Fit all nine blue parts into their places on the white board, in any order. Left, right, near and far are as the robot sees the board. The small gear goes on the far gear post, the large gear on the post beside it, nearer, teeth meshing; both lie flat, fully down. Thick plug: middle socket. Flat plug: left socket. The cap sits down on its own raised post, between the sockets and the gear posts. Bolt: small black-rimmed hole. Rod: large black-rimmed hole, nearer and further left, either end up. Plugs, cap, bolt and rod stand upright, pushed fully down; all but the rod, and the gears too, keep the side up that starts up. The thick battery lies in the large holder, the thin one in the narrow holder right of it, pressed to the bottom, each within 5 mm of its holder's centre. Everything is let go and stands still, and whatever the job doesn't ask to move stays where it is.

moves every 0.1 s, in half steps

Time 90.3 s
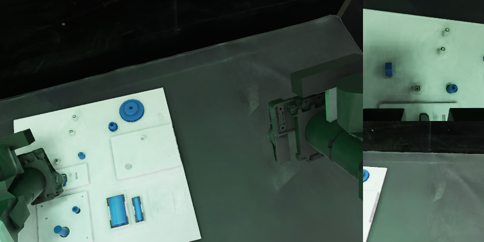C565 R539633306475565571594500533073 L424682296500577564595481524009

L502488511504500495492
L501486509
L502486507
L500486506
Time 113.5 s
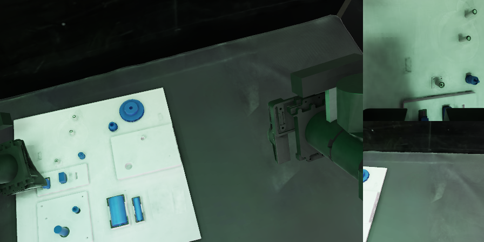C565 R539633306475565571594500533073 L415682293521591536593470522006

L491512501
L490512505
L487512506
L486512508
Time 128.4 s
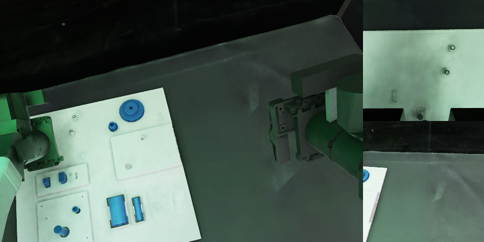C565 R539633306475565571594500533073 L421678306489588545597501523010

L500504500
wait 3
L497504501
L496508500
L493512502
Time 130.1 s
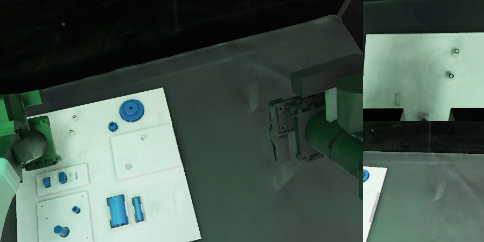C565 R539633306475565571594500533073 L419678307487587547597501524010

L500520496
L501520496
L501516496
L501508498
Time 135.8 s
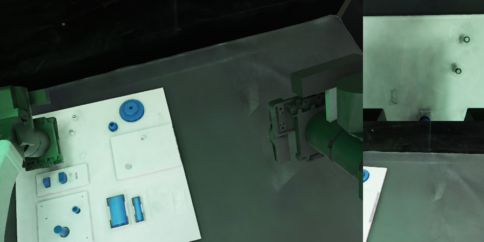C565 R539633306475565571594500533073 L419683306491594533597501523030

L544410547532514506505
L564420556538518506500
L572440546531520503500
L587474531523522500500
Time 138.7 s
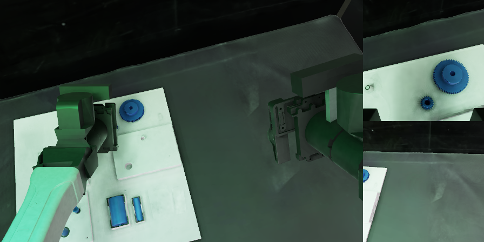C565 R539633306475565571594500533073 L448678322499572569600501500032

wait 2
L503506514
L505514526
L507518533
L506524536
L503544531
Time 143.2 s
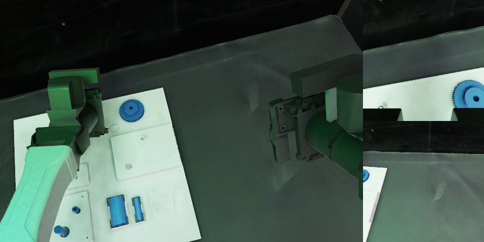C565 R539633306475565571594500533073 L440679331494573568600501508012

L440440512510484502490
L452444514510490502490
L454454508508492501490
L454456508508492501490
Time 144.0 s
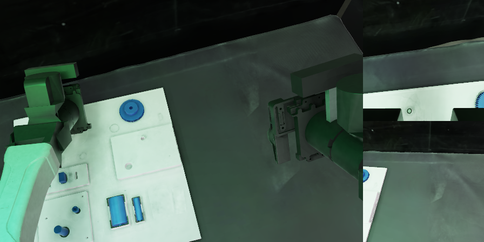C565 R539633306475565571594500533073 L432676331489571569599501515012

L475474510507498503490
L472478507506498502490
L473482505
L474482505
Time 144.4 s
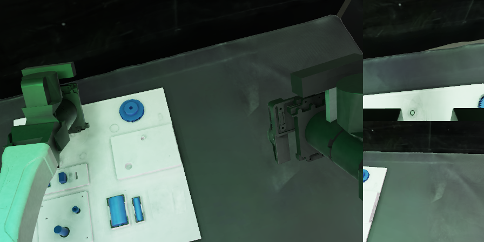C565 R539633306475565571594500533073 L430676332489571570599501516012

L478482507
L481482506
L483482506
L483482506
L483482506
L485482507
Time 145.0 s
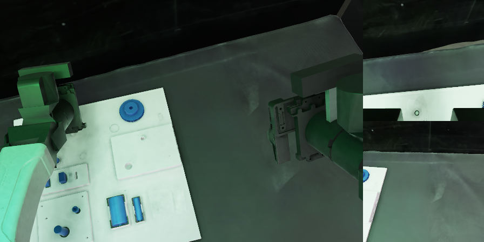C565 R539633306475565571594500533073 L428675332488571570599501516012

L491482507
L500486506
L505492504
L504496501
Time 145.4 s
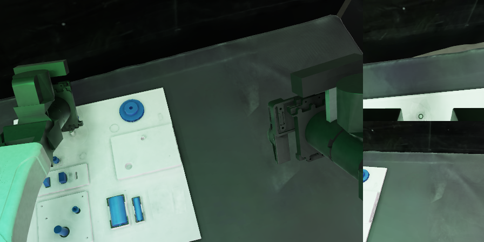C565 R539633306475565571594500533073 L427674332488570571599501516012

L504498501
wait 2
L499500504
L495502507
L492506510
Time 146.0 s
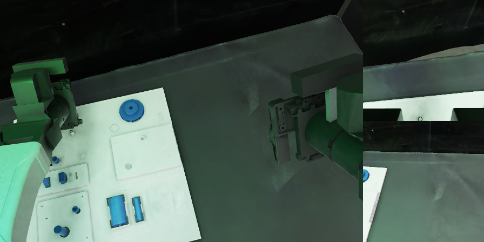C565 R539633306475565571594500533073 L427672334488568572599501516012

L488518508
L490528505
L487542501492500499490
L487552500492500499490
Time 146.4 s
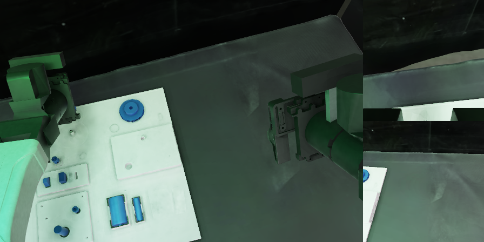C565 R539633306475565571594500533073 L427670336488566574599501515012

L487552500492500499490
L490550498492498499490
L492546499492498499490
L494540500494498500490
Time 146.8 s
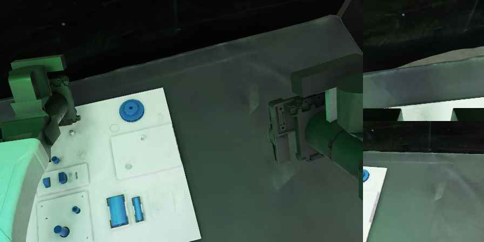C565 R539633306475565571594500533073 L426673336488567573599501515012

L494536500
L494534498
L493534495494498500490
L493534495494498500490
L493534495494498500490
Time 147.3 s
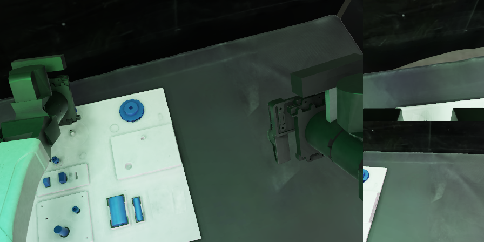C565 R539633306475565571594500533073 L426673336488567573599501515012

L493536495494498500490
L493532495494498500490
L496522494
L497510497
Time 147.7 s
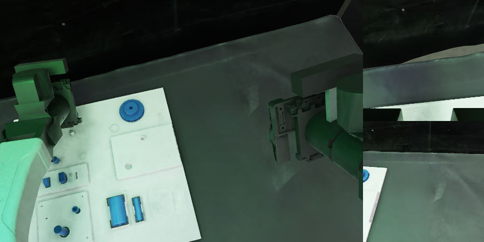C565 R539633306475565571594500533073 L425677336488569572599501515012

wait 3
L497502497
L495504496
L495506496
L498504495
L500506496
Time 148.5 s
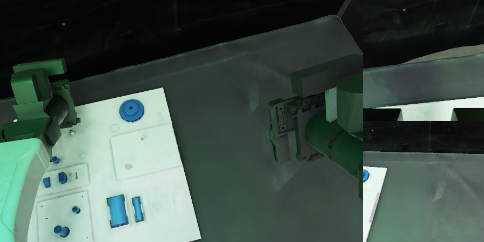C565 R539633306475565571594500533073 L425677336488569572599501516012

L501506496
L501506496
L501506496
L502506494
L502506494
L501504496
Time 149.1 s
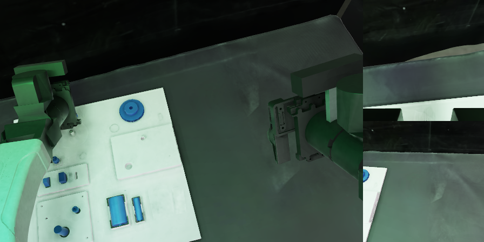C565 R539633306475565571594500533073 L425678336488569571599501516012

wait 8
L503502499498500499490
L503508499
L503512499496500499490
L504514500
L504514501
L504516501
L503516503
L503518503
L503518503
L503516503
L503518503
L503516503
L503516503
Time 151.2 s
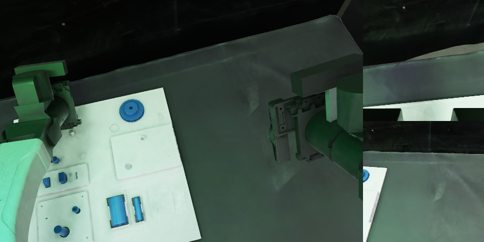C565 R539633306475565571594500533073 L425679336488570571599501515012

L502516501
L503512499
hold
hold
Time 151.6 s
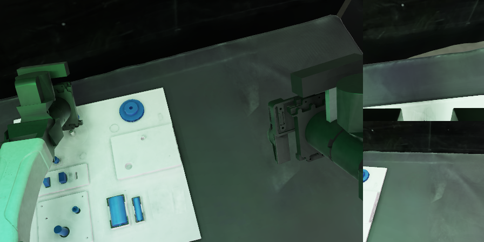C565 R539633306475565571594500533073 L425681336489570570599501515012

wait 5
L499500502
L499502504502500501490
L498506506
L498510506
L498514506
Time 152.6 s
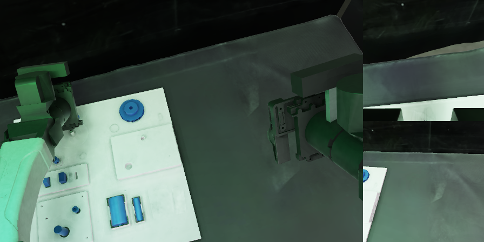C565 R539633306475565571594500533073 L425681336489570570599501515012

L500516506
L498514506
L498512506
L500508506
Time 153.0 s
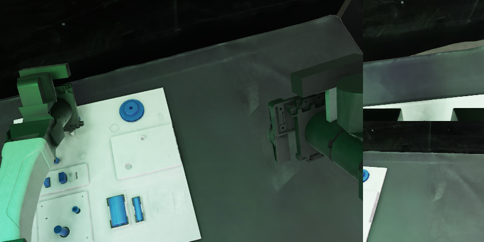C565 R539633306475565571594500533073 L425683336489571570599501515012

L500506504
L500506504
L499506504
L498506506
L499506502
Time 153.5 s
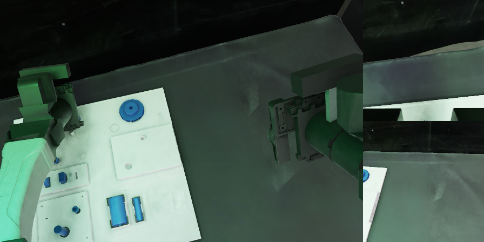C565 R539633306475565571594500533073 L425683336489571570599501515012

L499506502
L499506502
L499506502
L500502500500500500507
L500498500
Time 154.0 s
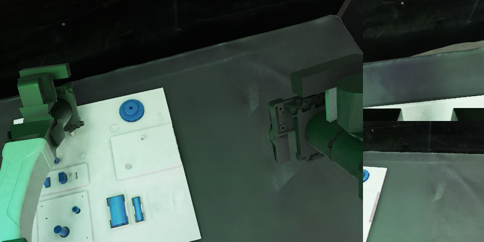C565 R539633306475565571594500533073 L425683336489570570599501515012

L500498500500500500515
L500498500500500500515
L500498500500500500509
hold
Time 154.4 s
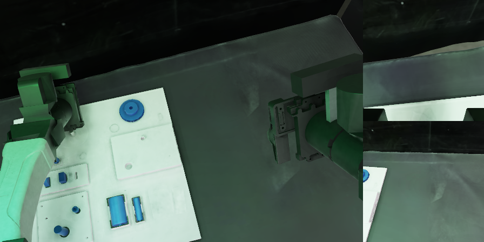C565 R539633306475565571594500533073 L425683336489570570599501515026

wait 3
L500488500
L500478500
L510458502500502500523
L519434505504506501524
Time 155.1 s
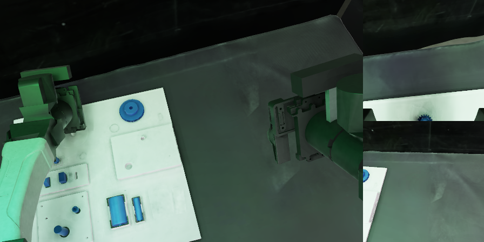C565 R539633306475565571594500533073 L425684334489573567599501515044

L540416508508510501512
L564412507508516501500
L574406507510518502500
L588402510516520502500
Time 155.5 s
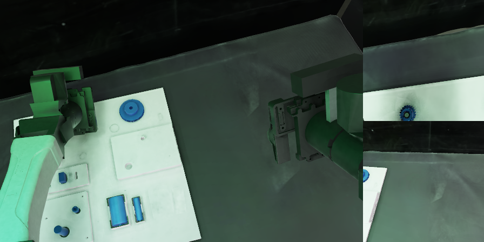C565 R539633306475565571594500533073 L433684332493577563599501510048

L589400508519522501500
L589408497517522500500
L582434492515520499500
L574456490511518498500
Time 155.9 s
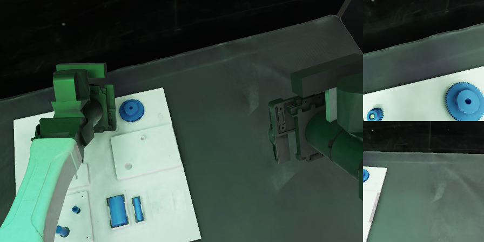C565 R539633306475565571594500533073 L445679333498574567600502501048

L563470487507514498500
L554468488507512498500
L543456495511510498500
L535450498511508498500
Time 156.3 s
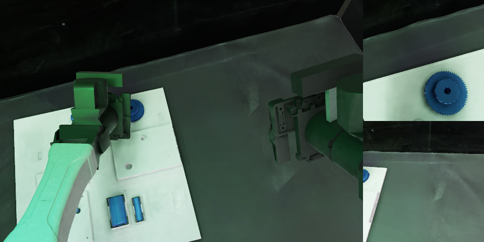C565 R539633306475565571594500533073 L452684330501576565600501496048

L528448500511506498500
L526444504513506499500
L525448501513504499500
L525450501511504498500
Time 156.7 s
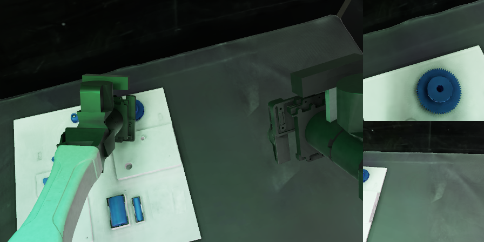C565 R539633306475565571594500533073 L455686330502576565600502495048

L525450501511504498500
L523446502511504498500
L521446501511502498500
L517446500511502498500
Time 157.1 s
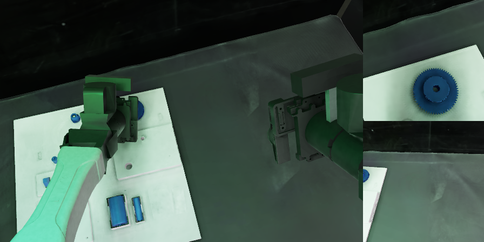C565 R539633306475565571594500533073 L456686330502575566600502494048

L517446500510502497500
L517446500510502497500
L517446500510502497500
L515448501510502497500
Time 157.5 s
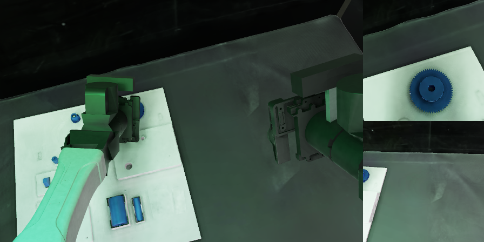C565 R539633306475565571594500533073 L457685329503575567600502494048

L507458505508502497500
L499478502
hold
L498510499
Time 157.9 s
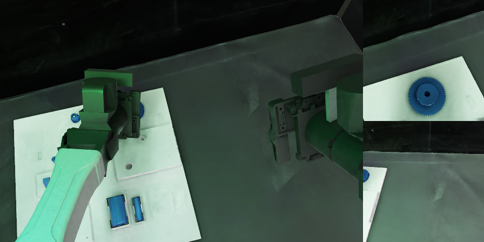C565 R539633306475565571594500533073 L458678330504571570600501493048

L496510499
L498510499
L498510499
L498508499
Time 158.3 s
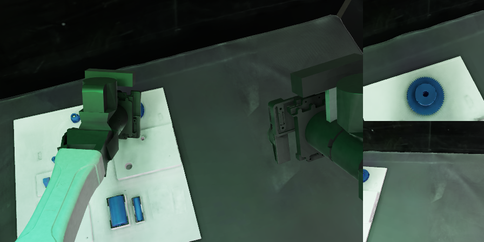C565 R539633306475565571594500533073 L459678330505571570600500493048

L498508499
L500508500
L500508500
L498508499
L498508499
L500508500
L500508500
L500508500
L498508499
L500506500
L500506500
L502514518
L504518534499498502500
L503514542
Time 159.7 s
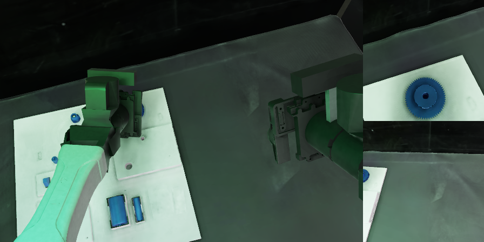C565 R539633306475565571594500533073 L459682332505573568600500492048

L502504541
L500490540506498502500
L500484540508498501500
L497486535506498500500
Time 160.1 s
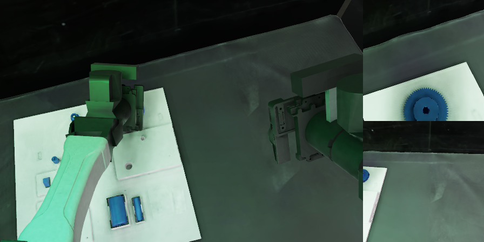C565 R539633306475565571594500533073 L459684336505573568600500492048

L498492529
L498494523
L500494523
L499492525
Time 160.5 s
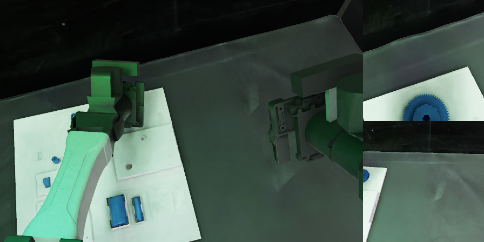C565 R539633306475565571594500533073 L459684339505574568600500492048

L499492525506498502500
L497492518
L498492512
L496492511
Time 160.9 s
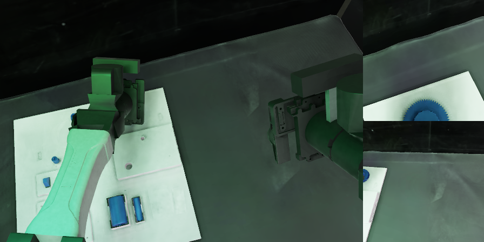C565 R539633306475565571594500533073 L459684340505573568600500492048

L496492511
L496492511
L497492507
L499494504
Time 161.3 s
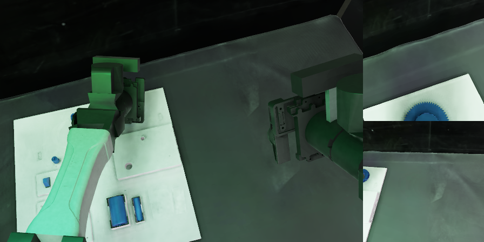C565 R539633306475565571594500533073 L459684341505573569600500493048

L499496504
L499496502
hold
hold
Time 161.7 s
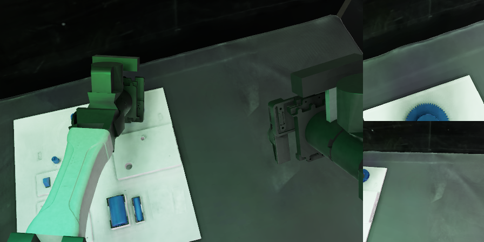C565 R539633306475565571594500533073 L459684342504572569600501493048

hold
L500500500500500500460
L502500501500500500460
L502500501500500500466
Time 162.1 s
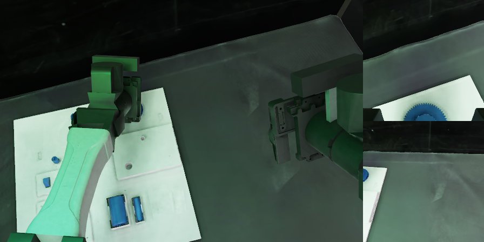C565 R539633306475565571594500533073 L459684342504572569600501493029

L502500501500500500471
L502500501500500500471
L502500501500500500471
L502490501
L502482501
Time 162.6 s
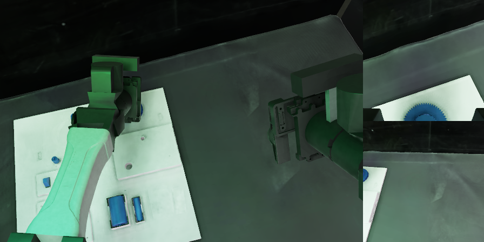C565 R539633306475565571594500533073 L459683342504573569600501493029

L500474500
L497470501503498499490
L493466497
L487456495503494499490
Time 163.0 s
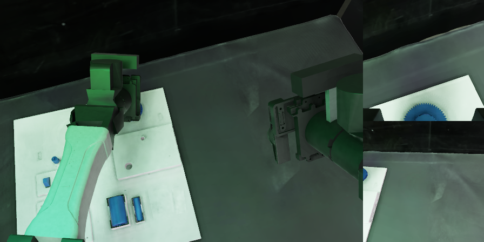C565 R539633306475565571594500533073 L459682341504574568600501494029

L479444494504492500490
L472428496507490498490
L462416492511490500490
L450402490515488499490
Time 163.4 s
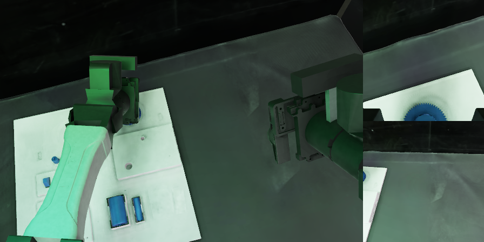C565 R539633306475565571594500533073 L457682339502576565600501496029

L436394482515484499490
L432398476515482499490
L431414472513482500490
L434434466510484502490
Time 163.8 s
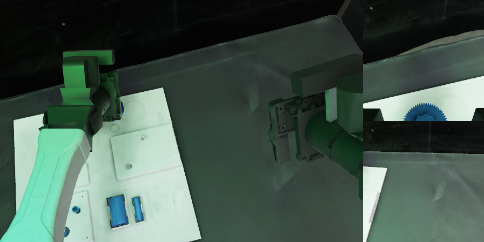C565 R539633306475565571594500533073 L448673336497573568600501504029

L435448463508484501490
L435454458508484501490
L435456458509486499490
L436456459509486499490
